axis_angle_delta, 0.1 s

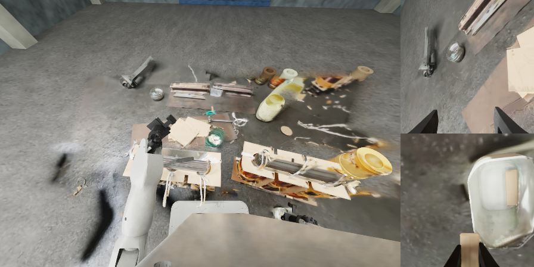R 81 -529 112, 7 9 -99, -30 -95 -11, 15. L 570 277 599, 89 6 -46, -34 -60 -72, 47. Base. Camera 161 59 1157, 51 0 -86, 0 -100 0

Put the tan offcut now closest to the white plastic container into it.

right position: 0.2 -1.0 -0.3; rotation: 0.46 0.29 0.84 2.9; gripper: 1.1
left position: 0.0 0.0 0.0; rotation: -0.99 -0.09 0.13 0.1; gripper: 4.8
base: 0.0 0.0 0.0
